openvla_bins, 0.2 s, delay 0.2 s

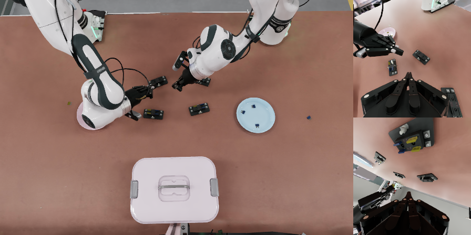R -108 -146 1036, 63 -45 63, -77 -32 55, 0. L -7 -149 1033, -53 24 81, 38 -79 48, 3. Camera 1034, -2 -35 -94

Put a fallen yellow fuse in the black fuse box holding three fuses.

135 135 127 112 136 116 0 143 142 128 134 125 111 0
